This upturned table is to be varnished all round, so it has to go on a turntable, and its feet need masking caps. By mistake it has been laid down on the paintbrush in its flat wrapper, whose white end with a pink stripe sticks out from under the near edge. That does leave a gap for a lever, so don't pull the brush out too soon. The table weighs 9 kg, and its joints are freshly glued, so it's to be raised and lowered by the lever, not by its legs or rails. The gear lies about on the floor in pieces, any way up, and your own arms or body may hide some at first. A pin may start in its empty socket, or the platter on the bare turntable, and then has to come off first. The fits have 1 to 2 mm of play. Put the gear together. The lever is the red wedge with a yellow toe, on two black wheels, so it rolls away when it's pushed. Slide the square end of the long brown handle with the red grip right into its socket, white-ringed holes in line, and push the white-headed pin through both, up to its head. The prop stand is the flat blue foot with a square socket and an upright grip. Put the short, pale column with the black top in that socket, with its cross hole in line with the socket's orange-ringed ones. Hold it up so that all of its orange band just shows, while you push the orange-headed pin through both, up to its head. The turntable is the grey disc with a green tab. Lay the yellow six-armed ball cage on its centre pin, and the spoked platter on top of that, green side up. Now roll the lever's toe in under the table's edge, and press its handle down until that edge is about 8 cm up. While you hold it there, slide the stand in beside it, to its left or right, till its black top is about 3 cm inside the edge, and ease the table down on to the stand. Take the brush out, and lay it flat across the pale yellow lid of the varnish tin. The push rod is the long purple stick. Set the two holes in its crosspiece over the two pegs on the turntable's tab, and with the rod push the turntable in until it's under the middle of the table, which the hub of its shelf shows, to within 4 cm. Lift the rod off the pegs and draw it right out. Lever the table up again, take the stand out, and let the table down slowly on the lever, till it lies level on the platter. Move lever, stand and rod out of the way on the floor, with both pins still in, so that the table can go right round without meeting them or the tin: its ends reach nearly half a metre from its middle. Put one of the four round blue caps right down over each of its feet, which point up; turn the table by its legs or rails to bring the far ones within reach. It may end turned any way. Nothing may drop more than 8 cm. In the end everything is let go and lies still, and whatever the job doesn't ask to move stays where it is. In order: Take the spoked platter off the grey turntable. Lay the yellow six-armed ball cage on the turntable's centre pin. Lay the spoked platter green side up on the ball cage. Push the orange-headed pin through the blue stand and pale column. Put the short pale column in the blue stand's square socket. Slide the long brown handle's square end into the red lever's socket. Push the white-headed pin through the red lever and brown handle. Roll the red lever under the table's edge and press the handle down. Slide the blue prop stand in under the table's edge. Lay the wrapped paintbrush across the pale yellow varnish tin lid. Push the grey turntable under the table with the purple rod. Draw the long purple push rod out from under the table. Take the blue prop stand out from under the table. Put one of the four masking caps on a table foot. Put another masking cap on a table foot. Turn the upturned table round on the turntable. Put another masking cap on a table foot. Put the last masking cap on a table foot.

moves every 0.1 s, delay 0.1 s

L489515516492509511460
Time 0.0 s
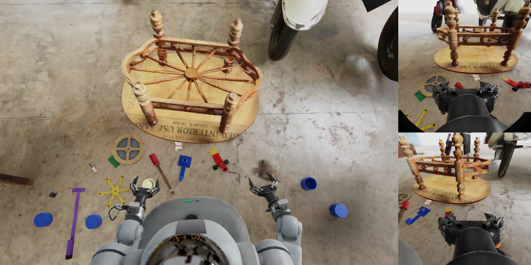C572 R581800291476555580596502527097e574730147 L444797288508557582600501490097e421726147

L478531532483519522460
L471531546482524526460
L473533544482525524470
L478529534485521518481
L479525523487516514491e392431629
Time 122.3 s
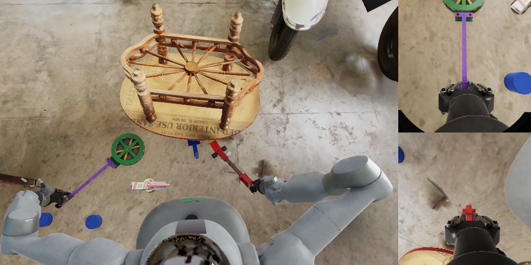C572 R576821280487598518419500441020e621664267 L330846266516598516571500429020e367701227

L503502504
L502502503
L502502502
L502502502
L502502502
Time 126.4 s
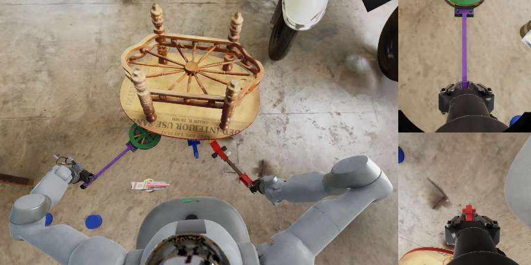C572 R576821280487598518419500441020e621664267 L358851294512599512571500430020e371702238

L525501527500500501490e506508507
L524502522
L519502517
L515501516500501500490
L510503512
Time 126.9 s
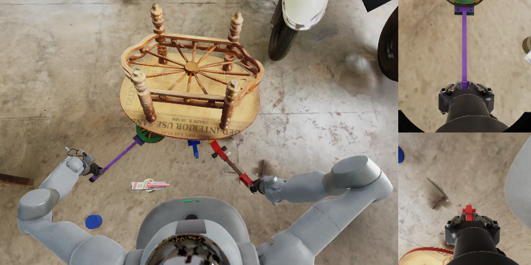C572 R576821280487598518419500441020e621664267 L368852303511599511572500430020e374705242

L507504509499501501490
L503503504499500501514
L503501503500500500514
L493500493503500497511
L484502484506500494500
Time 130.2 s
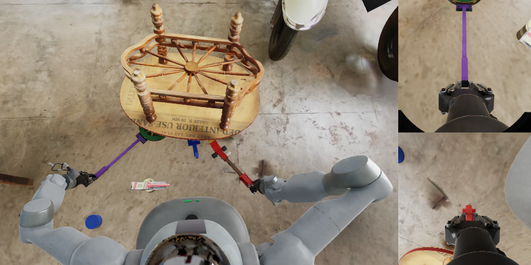C572 R576821280487598518419500441020e621664267 L357854293524594524571500430020e373709234

L501496502
L499495500498500501490
L497493501498500502490
L499492502499500502490
L499493501499500502490
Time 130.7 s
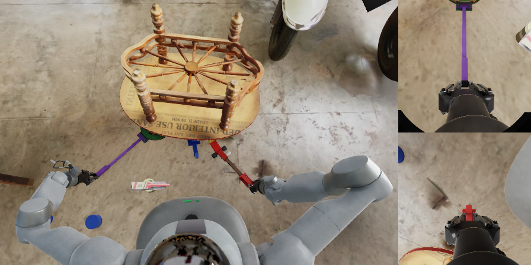C572 R576821280487598518419500441020e621664267 L358852294522595522571500430020e371707234

L500493502499499502490
L501493502498499502490
L505495506
L509497511
L512499514
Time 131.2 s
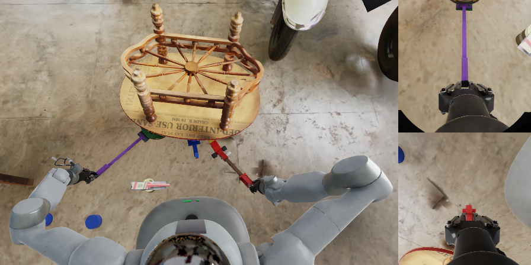C572 R576821280487598518419500441020e621664267 L360850296520596520572500430020e370703235

L515500516
L517500517
L516499517
L517499518
L517499519
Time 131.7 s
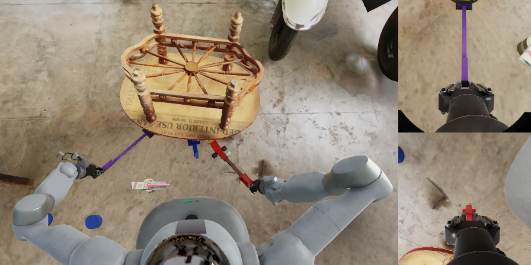C572 R576821280487598518419500441020e621664267 L368850303520596520572500430020e372704238

L517499519
L517499519501499501490
L517499520
L519499520
L519500521
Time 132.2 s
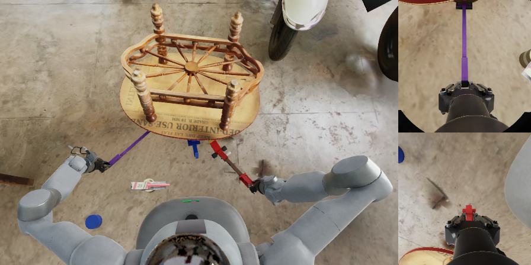C572 R576821280487598518419500441020e621664267 L378850312519596520572501431020e374706242

L519500521500500500490
L519500522
L519500523500499501490e510511509
L518500524e511511509
L519500524
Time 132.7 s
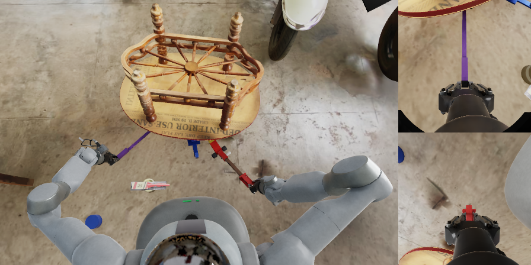C572 R576821280487598518419500441020e621664267 L389850322518596520572501431020e379709247

L517501521
L516500522499500501490
L516500521
L516499521
L514500518
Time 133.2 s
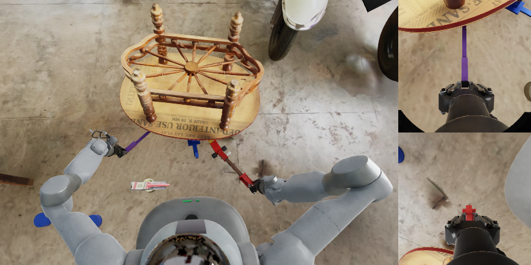C572 R576821280487598518419500441020e621664267 L399851332518597519572501431020e385713254

L513500519
L513500519
L513500518
L512500518
L512500518499499501490
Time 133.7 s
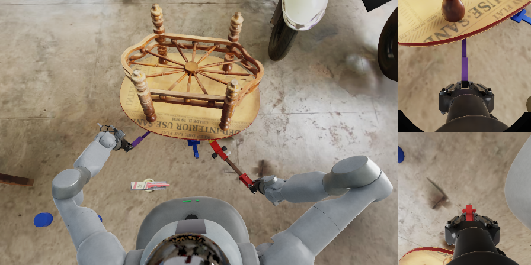C572 R576821280487598518419500441020e621664267 L407851341518597519572501431020e392716260

L510500515
L508500513
L503501509
L502500508
L500500505
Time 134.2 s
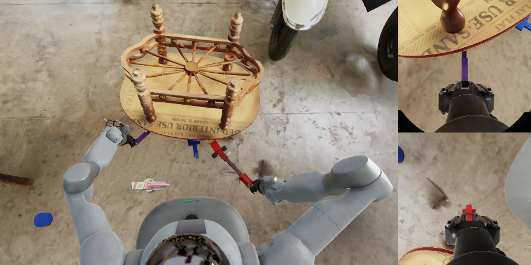C572 R576821280487598518419500441020e621664267 L413851347517597518572500431020e399718265

L499500503
L498500501
L497500501
L497500500
L497500500
L497500500
L497500500
L497500500
L497500500
L497500500
L497500500
L498500500
hold
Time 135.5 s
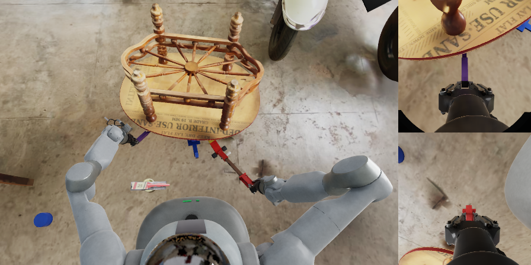C572 R576821280487598518419500441020e621664267 L413851347517597518572500431020e399718265

hold
L499498500501500499490
L500495500502500498490
L499494499503500498490
L500494499503500497490
L497497492
L492500486
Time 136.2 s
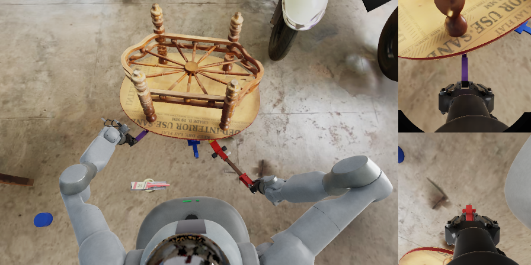C572 R576821280487598518419500441020e621664267 L411849347520596522572501431020e394716262

L486502480
L484501478
L480501473
L477501471
L472501465
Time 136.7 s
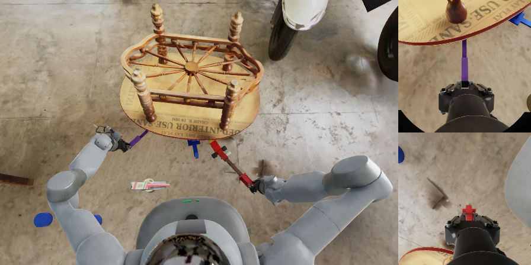C572 R576821280487598518419500441020e621664267 L400849336520596522572501431020e386713254

L470501462
L466502457
L463502454499500500490
L461502452
L460501453499500500490
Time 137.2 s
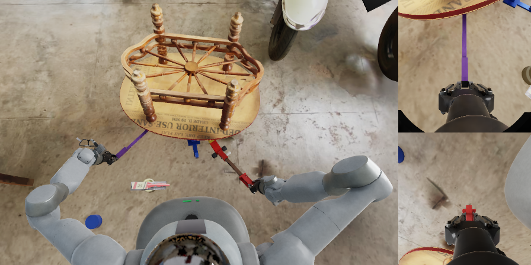C572 R576821280487598518419500441020e621664267 L381849317519596522573501431020e375708242

L461502452e486493471
L461502452498500500490e488494472
L459501453
L458499455
L456500453499500501490
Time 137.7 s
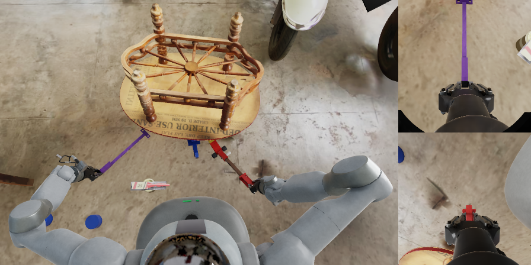C572 R576821280487598518419500441020e621664267 L360849294519596521572501431020e369704231

L456501451
L459502454
L459502455
L467504465499499502490
L474507472
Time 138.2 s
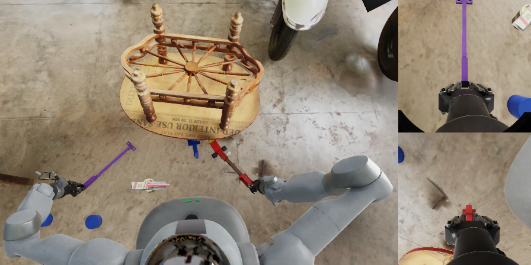C572 R576821280487598518419500441020e621664267 L340850274518596520572501431020e368704225

L489510486
L496512493
L501508499
L500503498
L500500498
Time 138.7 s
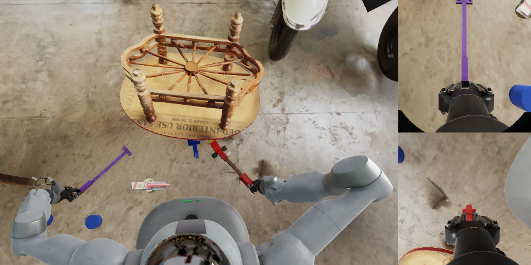C572 R576821280487598518419500441020e621664267 L337854271517597520572501431020e370708225

L500500498
L501500498
L501500498
L501500498
L500500498
L500500498
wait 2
L500500499500500499514
L500500499500500499512
L500501500500500500509
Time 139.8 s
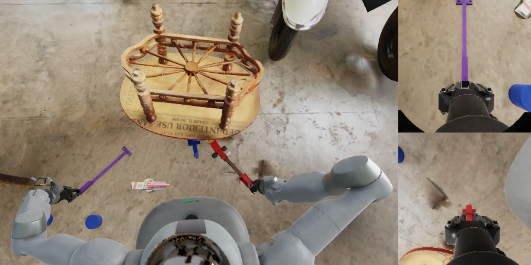C572 R576821280487598518419500441020e621664267 L336853271517596520572501431029e369707224

L503502499
L501484496
L497465492
L508466500500501499522
L527480509499502497522
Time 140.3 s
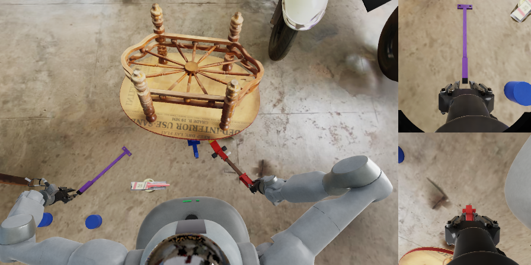C572 R576821280487598518419500441020e621664267 L333842268516597520573502432036e366700222

L558499523499505494516
L565506529500506494500
L567508532500505494500
L569509532500505494500
L568508532501506494500e506516507
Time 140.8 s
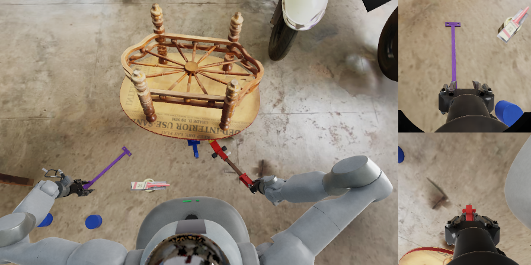C572 R576821280487598518419500441020e621664267 L363844280526595516567494426052e365697223

L568508531501507495500e507518508
L568507529500506495500
L569506528500506495500
L567503531502507496500
L566503529502507497500
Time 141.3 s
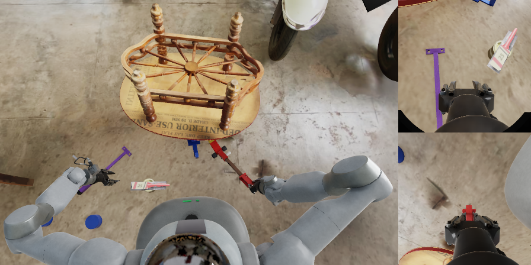C572 R576821280487598518419500441020e621664267 L395848294535593513558490419052e370705230

L568502528501507497500
L568501528501507496500e516523515
L568498527502508497500e517523514
L567497524502507497500
L569496523503508497500
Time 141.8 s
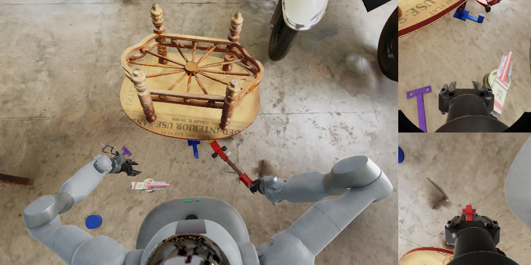C572 R576821280487598518419500441020e621664267 L428848306541591510547488413052e378715238

L568494526503508497500
L567493524503508498500
L567493522503508498500
L567493520504508498500e527519519
L567493520504508499500e530519519
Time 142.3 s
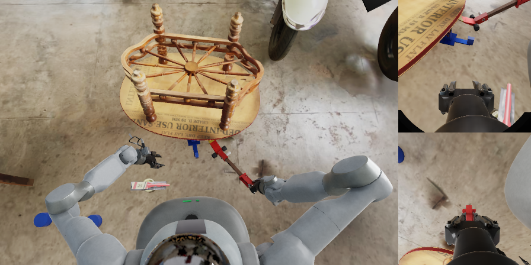C572 R576821280487598518419500441020e621664267 L461845317546588509534492406052e390723249

L568493518504508499500
L568493517504508499500
L567494517505508499500
L566496516505508499500
L539498509503505500500
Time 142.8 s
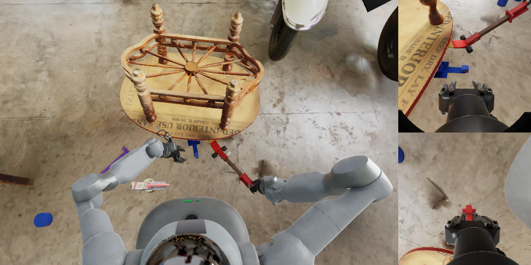C572 R576821280487598518419500441020e621664267 L496842325549586509521498402052e404729258

L511500505
L494503502
L497501501
hold
hold
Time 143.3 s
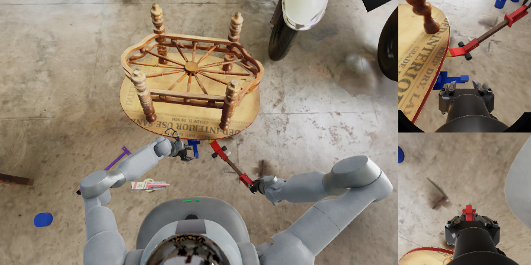C572 R576821280487598518419500441020e621664267 L499842325549586509520499402052e410731261

R501505499502500502490 L508513502
R501511498504500503490 L516527502
R503513495504501503490 L517527500
R504513495503501503490 L509522498
R504511497503500502490 L502514502
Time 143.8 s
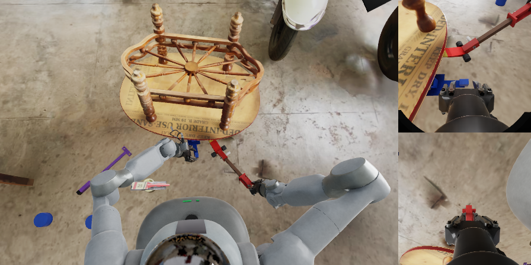C572 R575825279482596523419499441020e622668266 L504850326549587509519499402052e417734262

R503509498503500501490 L503509501
R502507499502500501490 L503506499500500500468
R502507499502500502490 L502504499501500500468
R502507500 L501502499501500501478
R502507498502501501490 L501501501501500501492
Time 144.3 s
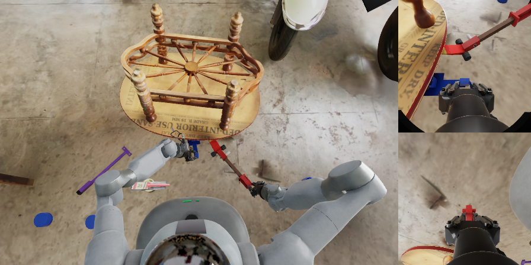C572 R576829279480594527419500441020e623673265 L505853326549587509520499402030e420735263

R502507499502501502490 L501501501500500500492
R502507499502500502490 L501501501500500500491
R503511500504500502490
R502515500505500503490
R502518501505500503490
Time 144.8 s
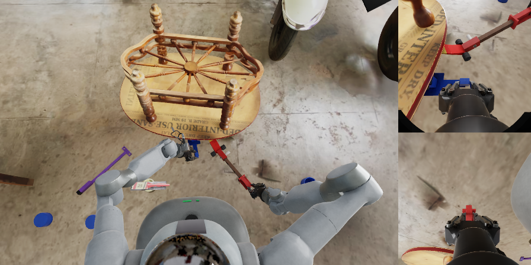C572 R576833278476591533419499442020e624678264 L505853327549587510520500402030e420735263

R503519501505500503490
R503513502503500502490e504516492
R503506502e505506492
R503501502
R503501501
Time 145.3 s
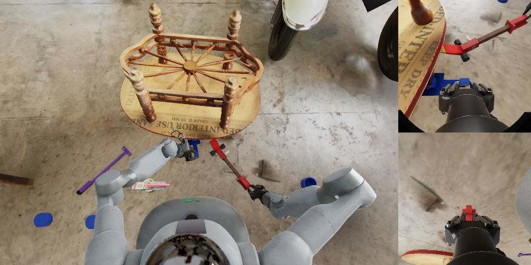C572 R576837278472589537419499442020e625685262 L505853327549587510520500402030e420735262

R503501501
R502501501
R502501501
R503501501
R503501501 L502500491
R502501501 L504499482
R502501501 L507499472
R502501501e506502491 L509499468
R502501501e507502490 L511499466
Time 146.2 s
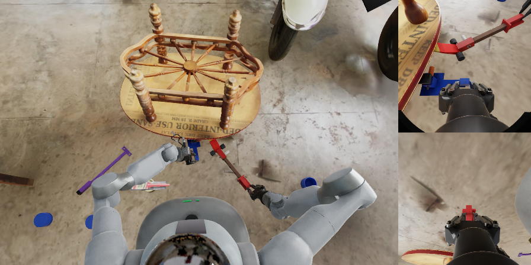C572 R576838278472589537419499441020e625685261 L506853319548587510520500402030e415736259

R502501502 L511499466
R502501501 L491493477
R502501501 L470487488
R502501501 L448482504
R502501501e504501493 L443478511
